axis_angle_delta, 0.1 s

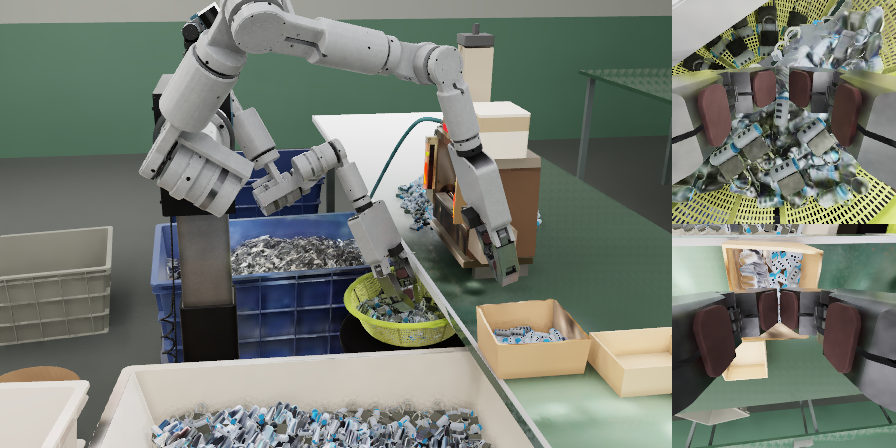R 595 -517 177, 34 8 -94, -1 100 8, 17. L 518 -86 -91, 40 -25 -88, -58 -81 -3, 17. Camera 84 -1769 769, 13 93 -34, 99 -14 0

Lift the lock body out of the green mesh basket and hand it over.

right position: 0.0 0.0 0.0; gripper: 1.7
left position: -0.2 -0.3 -0.2; rotation: -0.70 0.68 -0.23 0.5; gripper: 1.7
